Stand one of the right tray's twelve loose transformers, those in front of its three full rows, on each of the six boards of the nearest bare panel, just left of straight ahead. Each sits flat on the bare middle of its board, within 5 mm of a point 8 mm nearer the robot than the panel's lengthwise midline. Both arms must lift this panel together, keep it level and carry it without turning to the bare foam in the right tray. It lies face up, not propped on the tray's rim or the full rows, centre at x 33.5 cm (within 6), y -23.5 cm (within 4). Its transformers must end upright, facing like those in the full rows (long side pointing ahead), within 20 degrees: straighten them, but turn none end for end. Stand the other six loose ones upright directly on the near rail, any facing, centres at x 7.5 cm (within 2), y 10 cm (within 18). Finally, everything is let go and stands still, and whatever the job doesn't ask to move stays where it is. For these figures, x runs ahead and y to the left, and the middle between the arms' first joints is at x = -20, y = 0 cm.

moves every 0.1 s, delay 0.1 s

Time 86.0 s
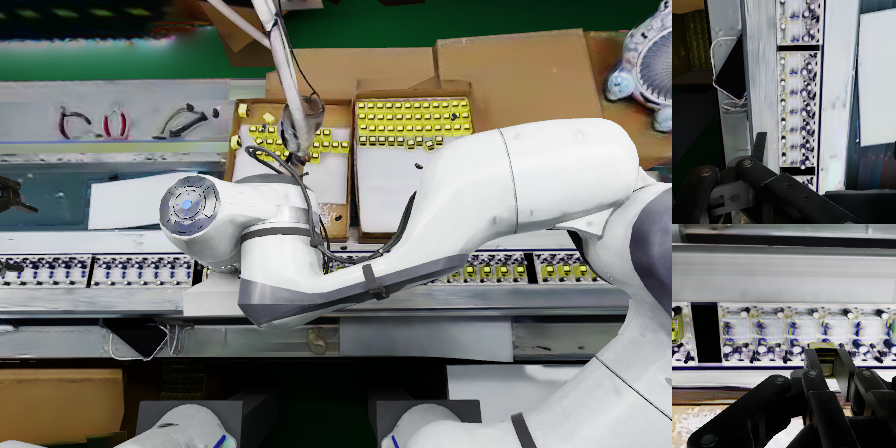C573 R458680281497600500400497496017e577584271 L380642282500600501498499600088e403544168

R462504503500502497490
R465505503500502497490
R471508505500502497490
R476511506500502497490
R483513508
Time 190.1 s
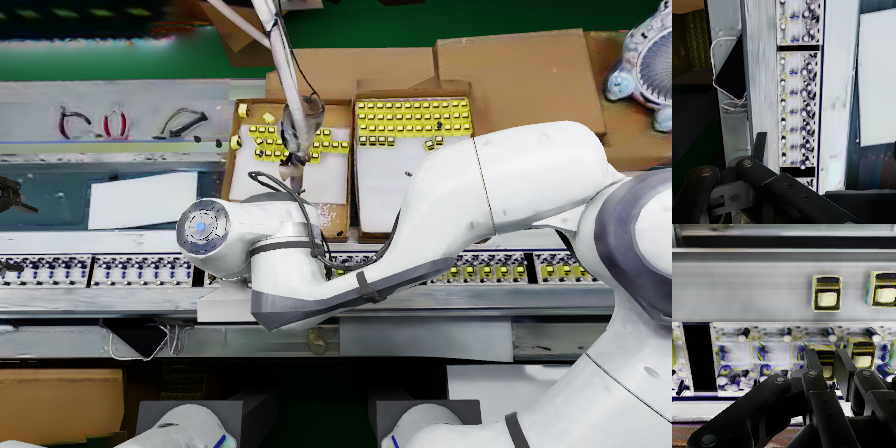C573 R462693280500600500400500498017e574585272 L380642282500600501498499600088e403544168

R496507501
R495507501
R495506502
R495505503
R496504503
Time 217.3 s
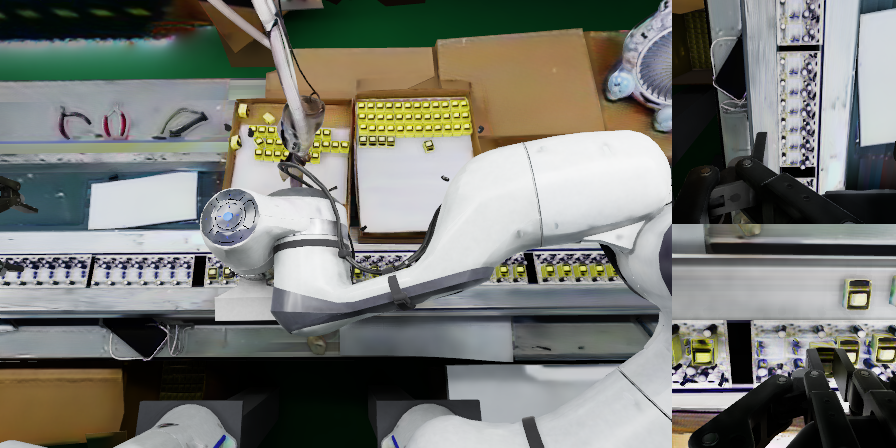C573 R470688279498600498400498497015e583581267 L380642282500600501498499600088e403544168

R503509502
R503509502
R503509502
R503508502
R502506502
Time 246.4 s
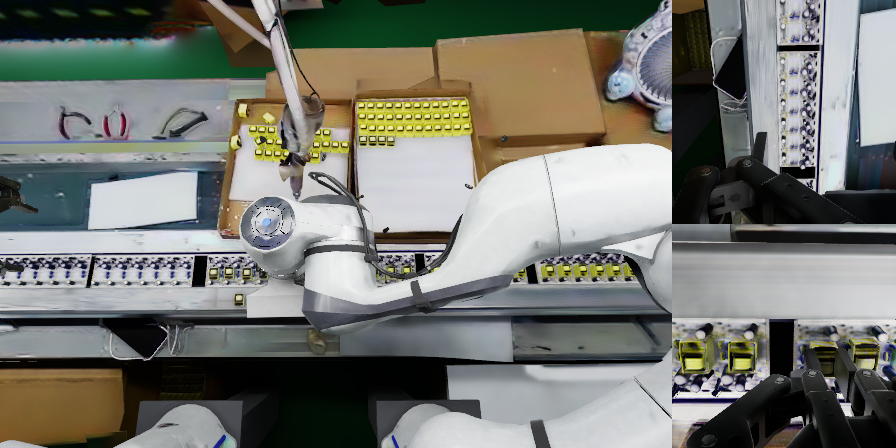C573 R480695282499600500400499497026e588581264 L380642282500600501498499600088e403544168

hold
hold
hold
hold
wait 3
R500498500
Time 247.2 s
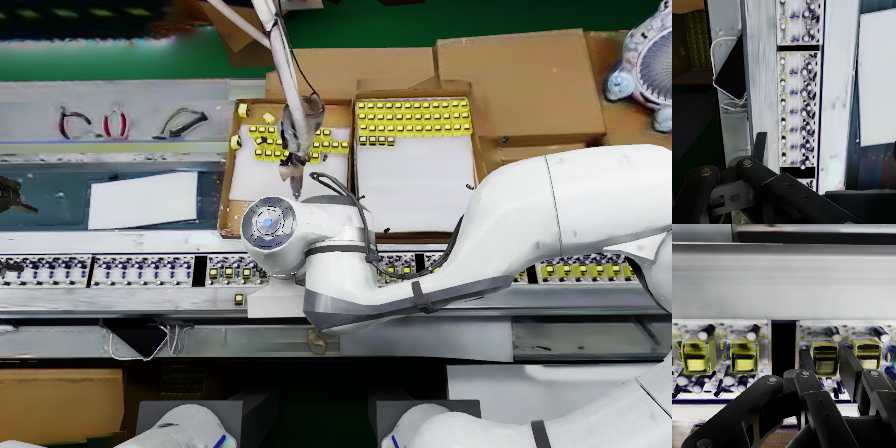C573 R480695281500600500400500497025e589581263 L380642282500600501498499600088e403544168

R500496500
R499491501
R499488500
R500482500
R501479500
R505477502
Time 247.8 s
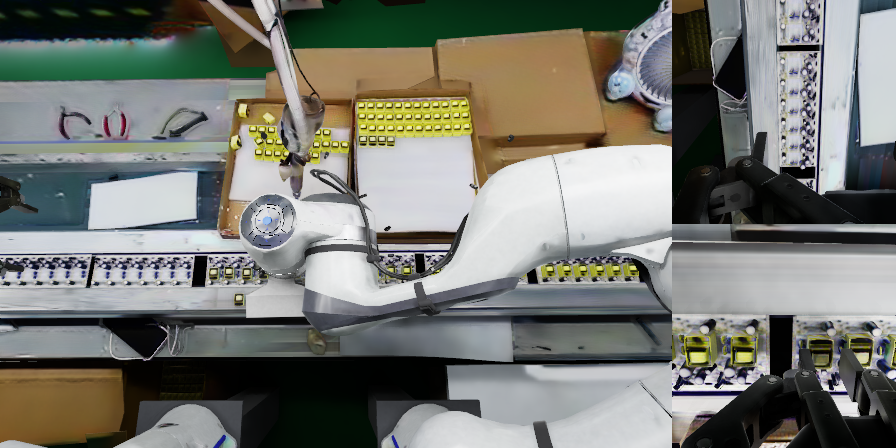C573 R480692282499600500400499496025e590579262 L380642282500600501498499600088e403544168

R509478504501500499500
R516480507502500499500
R522483510502501499500
R528486513503501499500
R532488515504501499500
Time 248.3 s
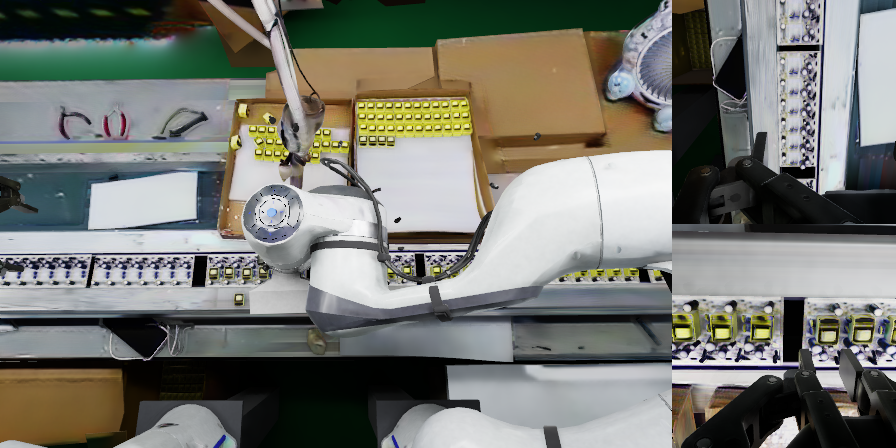C573 R484685284499600503400499496025e594576256 L380642282500600501498499600088e403544168

R535489517504501500500
R535490518505501500500
R535490520506500500500
R534489522507500500500
R533489523508500500500
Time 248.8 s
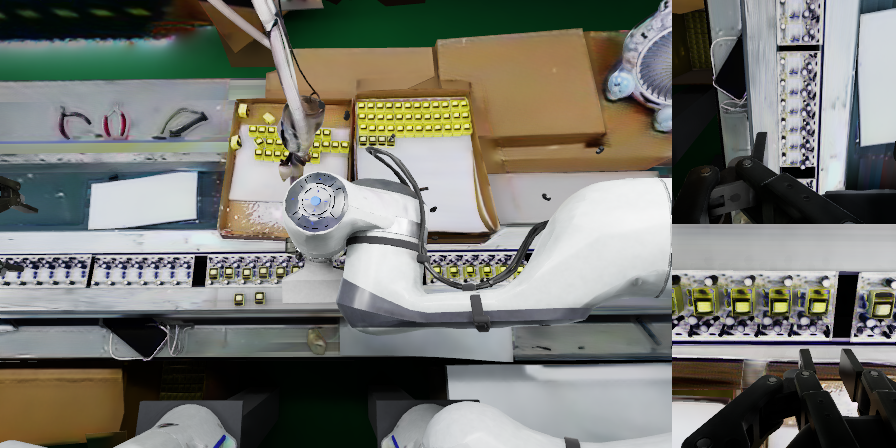C573 R497681290500600507400500497025e602574246 L380642282500600501498499600088e403544168

R533489524508500501500
R531489526508500501500
R529489528508500501500
R522491533508500502500
R517492536509500502500
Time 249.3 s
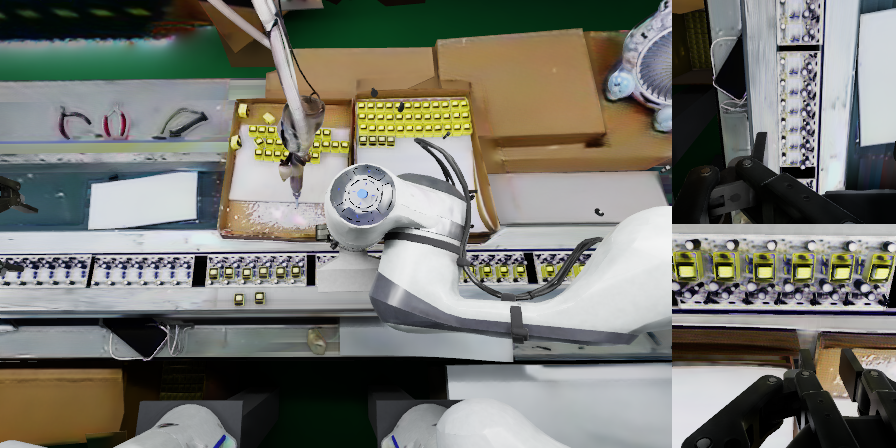C573 R510679297501599513400501497025e609573236 L380642282500600501498499600088e403544168

R511494542509500502500
R508495547508500502500
R506497553508501502500
R505499556508501502500
R503501557508501502500
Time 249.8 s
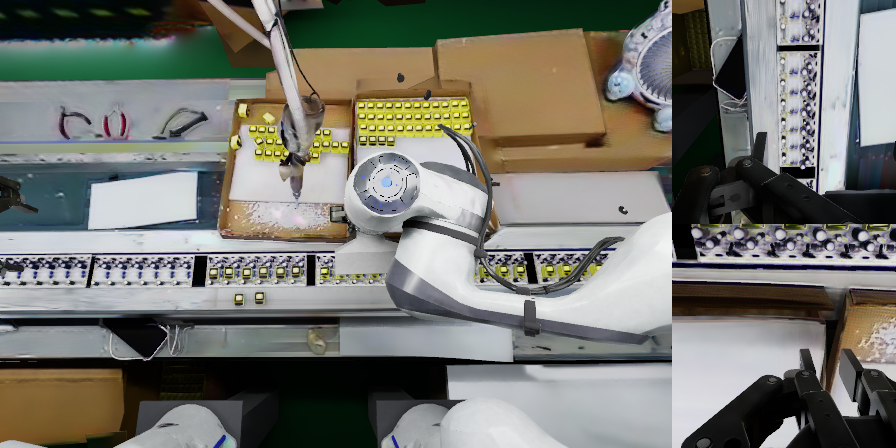C573 R516677307501598521400502497025e611573233 L380642282500600501498499600088e403544168

R502502557507500502500
R502502557507500502500
R502502557507501502500
R502503557507501502500
R502504556507501502500
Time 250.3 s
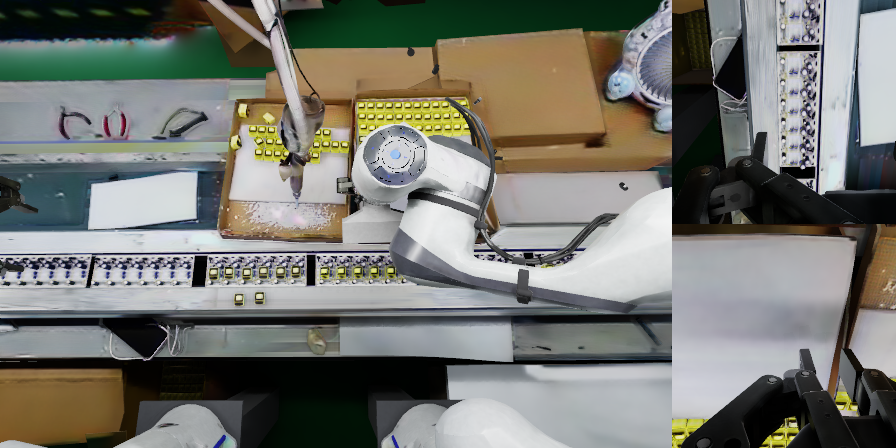C573 R518676324501596529400502497025e609575238 L380642282500600501498499600088e403544168

R502505555506500503500
R502506554506500503500
R502507554506501503500
R502508554506501503500
R501510552505501503500
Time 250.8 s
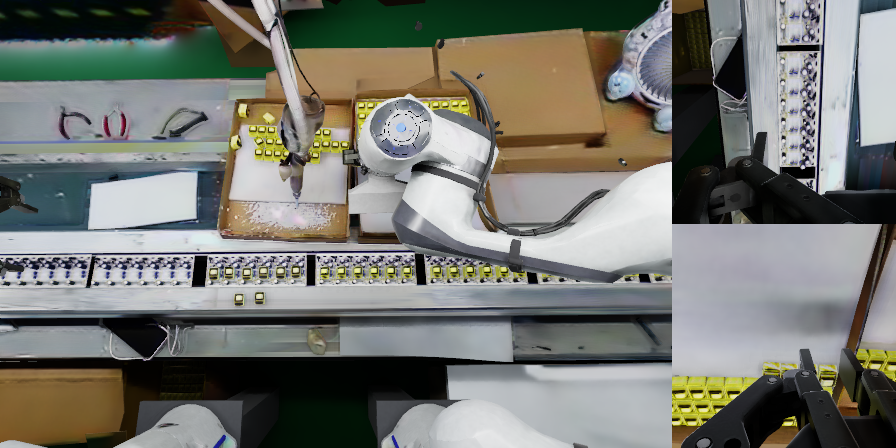C573 R521675340502593536400503497025e606576243 L380642282500600501498499600088e403544168

R500511548505500504500
R498512540504500504500
R497514535503500504500
R497515530502501504500
R496516528501501504500
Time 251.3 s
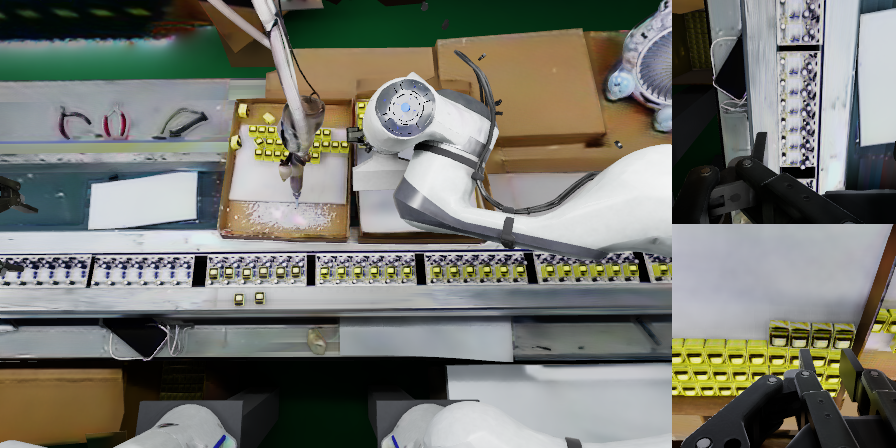C573 R522675350501591541400503497025e605579247 L380642282500600501498499600088e403544168

R496516526501501504500
R496515521501501503500
R496516519501500503500
R496517519500500503500
R496518519500500503500
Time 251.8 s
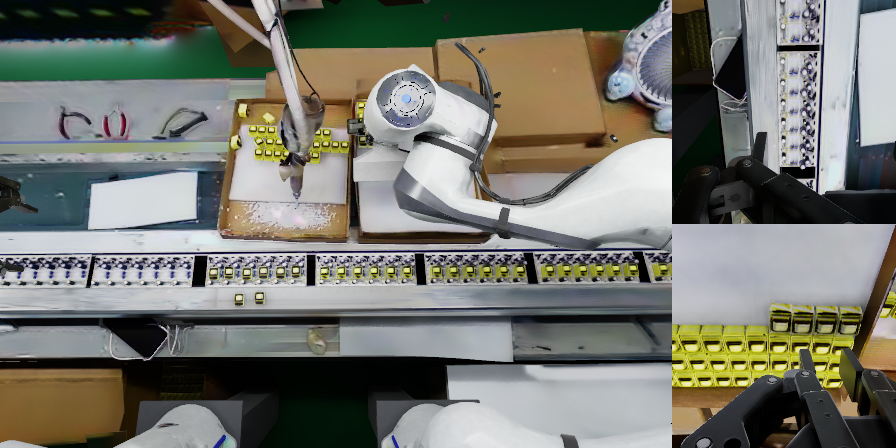C573 R522675355501591542400502497025e604581249 L380642282500600501498499600088e403544168

R496518519500501503500
R495518517500501503500
R495518516500501503500
R495517514500501503500
R495517512500501503500
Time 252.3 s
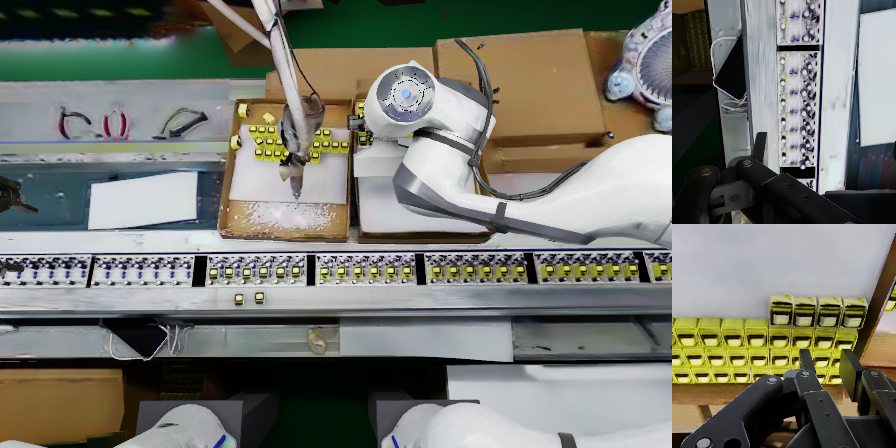C573 R522676357501591543400502497025e604582251 L380642282500600501498499600088e403544168

R496517511500501503500
R496517510500501503500
R496516510500501503500
R495515508499501504500
R494512506499501504500
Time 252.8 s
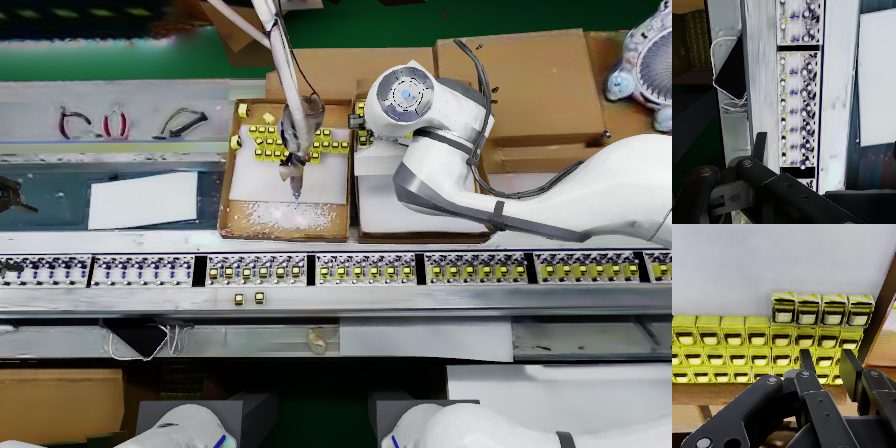C573 R523678359501590543400502497025e604584252 L380642282500600501498499600088e403544168

R494507503
R497502501
hold
R502497498
R502496498
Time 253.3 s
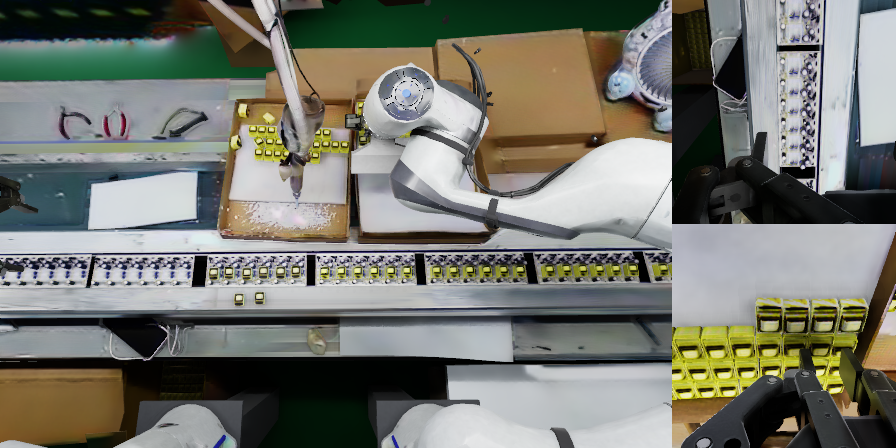C573 R521681361497591542400498498025e604589254 L380642282500600501498499600088e403544168

R502496498
R502496498
R503496498
R503497498
R503497497
R503498497
R503499497
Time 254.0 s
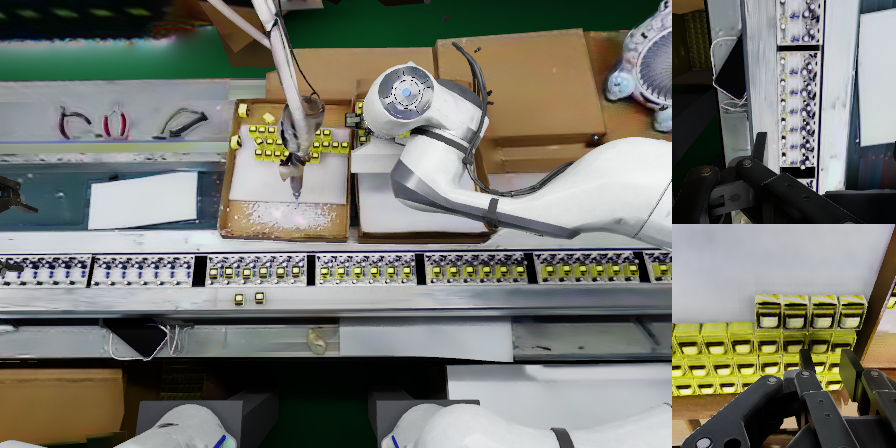C573 R521680361498590542400499498025e604589254 L380642282500600501498499600088e403544168

R502500496
R501500496
R500501496
R500501497
R500501498
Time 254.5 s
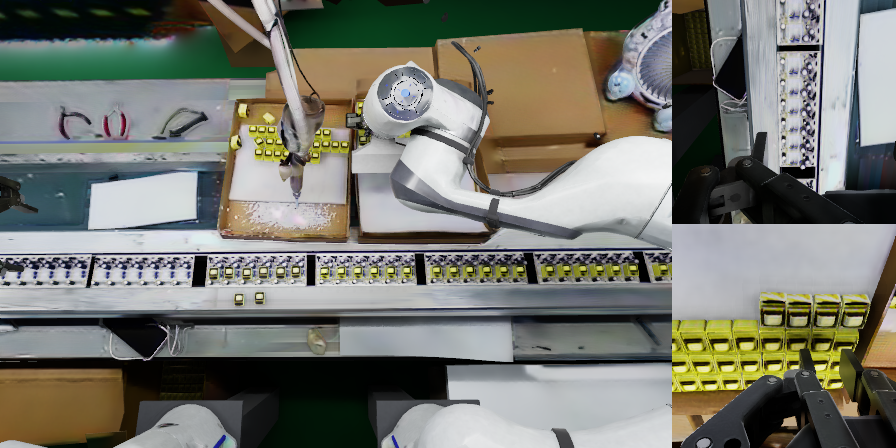C573 R521680360499590543400500497025e604588254 L380642282500600501498499600088e403544168

hold
hold
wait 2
R499501499500500500511
R499502499500500500511
R499505499500500500509
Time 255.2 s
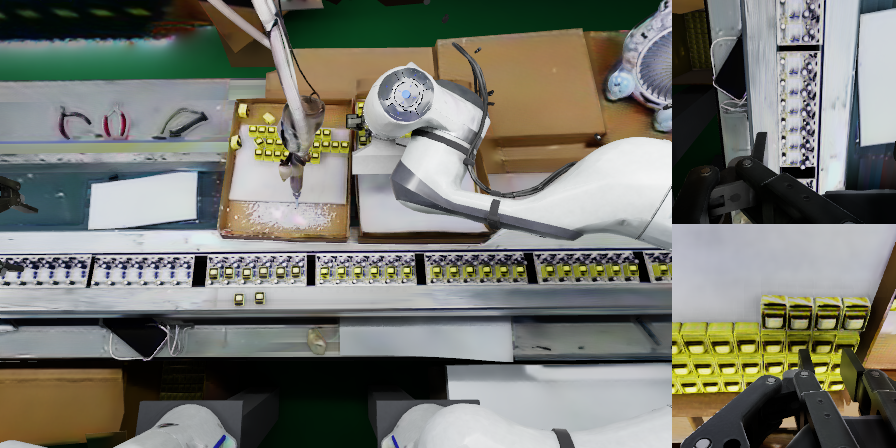C573 R521680360499590543400500497031e604588253 L380642282500600501498499600088e403544168

R499507500
R500510500
R500512501
R500513502
R498512503
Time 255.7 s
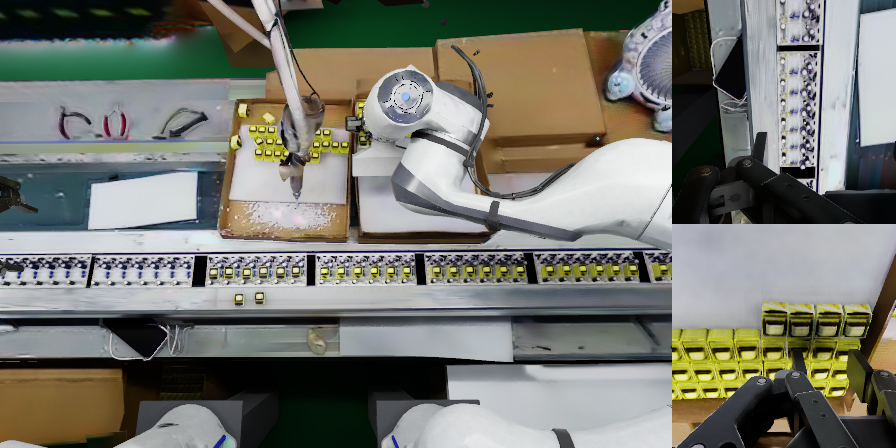C573 R522682359499591542400500497036e604588253 L380642282500600501498499600088e403544168

R497510504
R496509505
R495508505
R494507505
R494507505
